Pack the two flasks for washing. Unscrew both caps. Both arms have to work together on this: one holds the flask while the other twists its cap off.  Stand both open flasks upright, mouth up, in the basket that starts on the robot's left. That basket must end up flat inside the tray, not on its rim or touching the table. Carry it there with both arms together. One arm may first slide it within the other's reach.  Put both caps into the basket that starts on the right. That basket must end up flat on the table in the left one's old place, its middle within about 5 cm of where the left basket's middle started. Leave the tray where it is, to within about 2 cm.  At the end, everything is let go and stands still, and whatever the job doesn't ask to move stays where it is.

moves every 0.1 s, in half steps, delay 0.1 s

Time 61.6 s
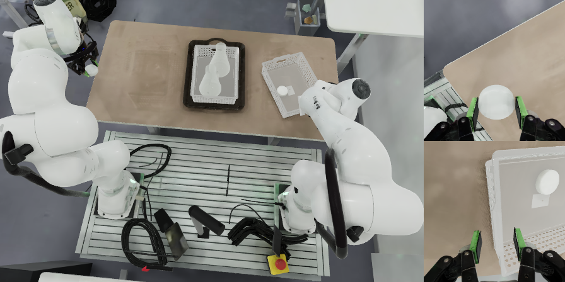C569 R613765398489594532471466589045e590653275 L378743427500600500551500586051e407646315

R497530512502500500460
R498508506502498500460
R498494500500498500460
R498498500500500500466
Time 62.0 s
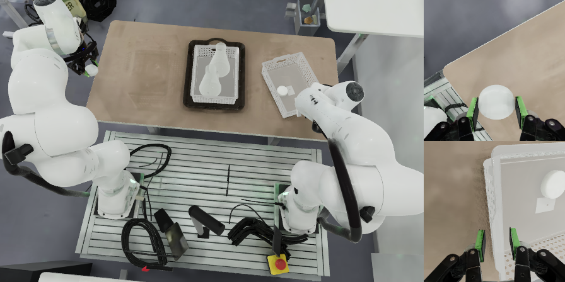C569 R612771400489594532470466589030e593650283 L378743427500600500551500586051e407646315

R500502500500500500475
R500502500500500500483
R500502498498500500488
R500502498498500500488
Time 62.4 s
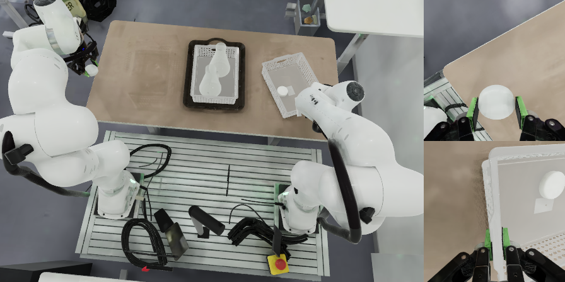C569 R612770400489594533470466589012e593650282 L378743427500600500551500586051e407646315

R500502498498500500488
hold
hold
hold
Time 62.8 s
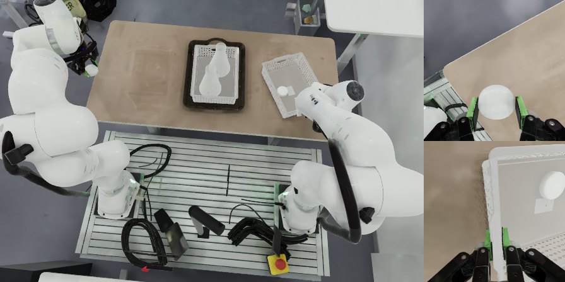C569 R612770400489594532470466589012e593650282 L378743427500600500551500586051e407646315

hold
R498480506
R497458512
R494428530
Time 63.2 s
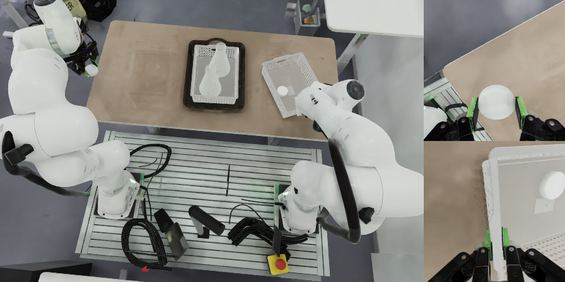C569 R612769400489594531470467589012e593650282 L378743427500600500551500586051e407646315

R490418543
R490432541
R492446533
R497472516
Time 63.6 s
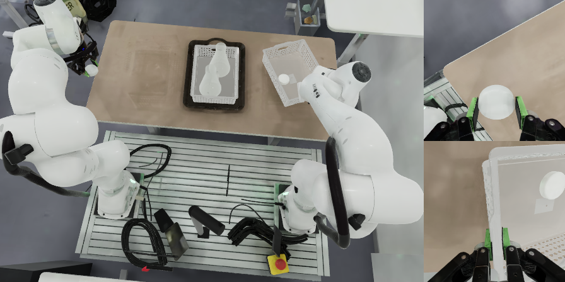C569 R610754407489594531470467589012e590651279 L378743427500600500551500586051e407646315

R498488508
hold
R500498504
R498496506
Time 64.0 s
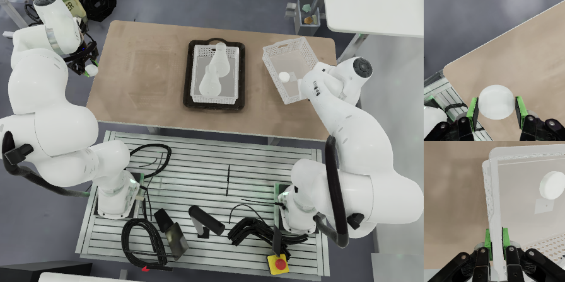C569 R610753408489594531470467590012e589651279 L378743427500600500551500586051e407646315

R498498502
R498498502
R498498502
R498498502
R498496504
R498498502
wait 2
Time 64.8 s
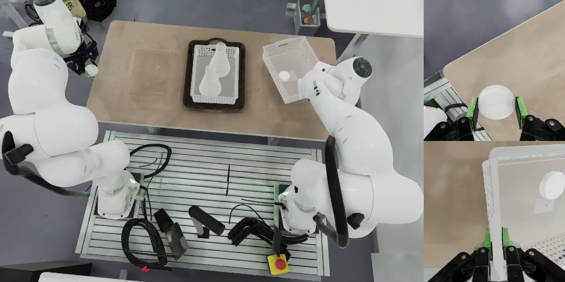C569 R610752409489594532470467589012e589651279 L378743427500600500551501586051e407646315

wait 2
R489474517502498500490
R482450529502496500490
R482450527
R485456523496496500490
R484456529498494498490
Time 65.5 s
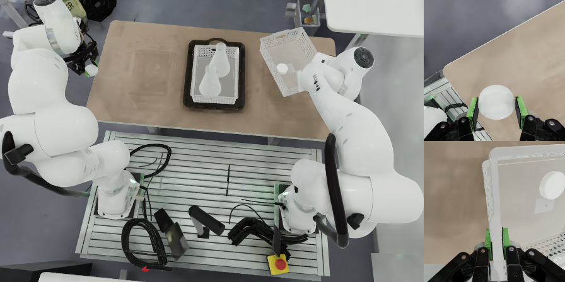C569 R606744413488594533468465588012e589651280 L378743427500600500551501586051e407646315

R476442537
R485460523498498500490
R481468521498496500490
R474462530498494500490
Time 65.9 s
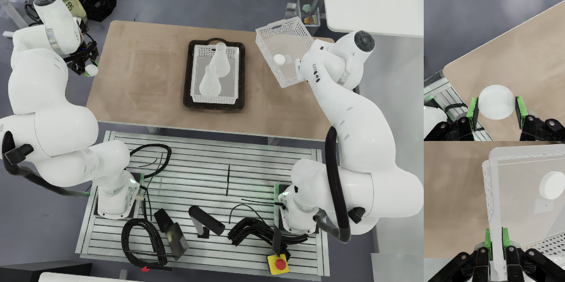C569 R602734419487594532465466587012e590650283 L378743427500600500551501586051e407646315

R462448538498494500490
R477468521
R475476519500496498490
R461474524500494498490
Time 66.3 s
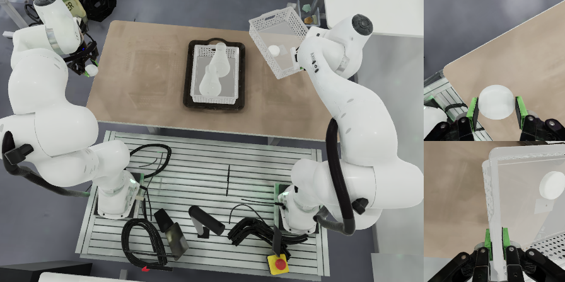C569 R596726425485594531461466586012e591649287 L378743427500600500551501586051e407646315

R442466533500494500490
R444476529498494500490
R445488525498494498490e518492527
R437490524498494498490e516492529
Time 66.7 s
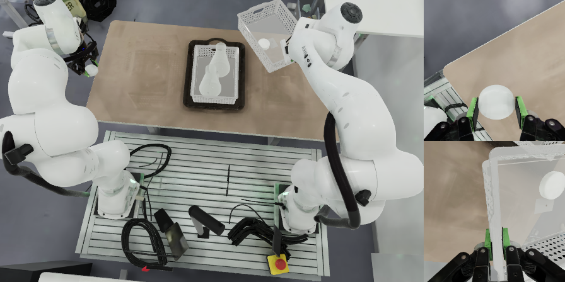C569 R584721431484594531457466583012e591648291 L378743427500600500551501586051e407646315

R435492524500494498490
R439496521500494500490
R439500519
R437500522500496500490
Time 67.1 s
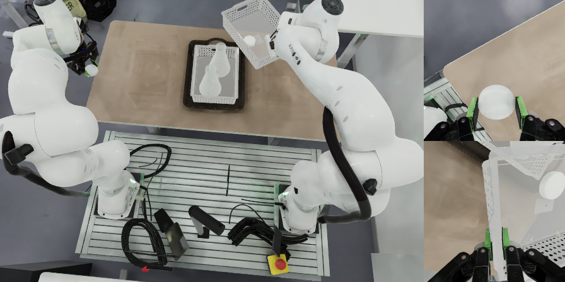C569 R570720435482594529453466581012e593647297 L378743427500600500551501586051e407646315

R437500524500494498490
R437500522500494498490
R437500524500496498490
R437498522500496500490
